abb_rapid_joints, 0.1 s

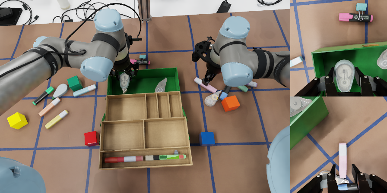R joints 86 -67 105 -129 -90 -55, 584 -274 57, 0 0 -100, 78 -62 0, 39. L joints -104 -117 -92 -61 90 -12, 586 90 102, -1 0 -100, -4 -100 0, 48. Camera 183 -30 793, 41 4 -91, -1 -100 -5
T_ROB_R: MoveAbsJ [86.4,-67.0,105.2,-129.1,-90.0,-54.6], vmax, fine, tool0;
T_ROB_R: g_MoveTo 39.1;
T_ROB_L: MoveAbsJ [-104.3,-116.8,-92.0,-61.2,90.2,-11.9], vmax, fine, tool0;
T_ROB_L: g_MoveTo 48.0;

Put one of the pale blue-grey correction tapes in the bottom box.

T_ROB_R: MoveAbsJ [86.5,-64.1,106.8,-133.9,-89.9,-54.4], vmax, fine, tool0;
T_ROB_R: g_MoveTo 39.5;
T_ROB_L: MoveAbsJ [-104.4,-120.8,-95.3,-53.4,90.6,-11.3], vmax, fine, tool0;
T_ROB_L: g_MoveTo 8.1;
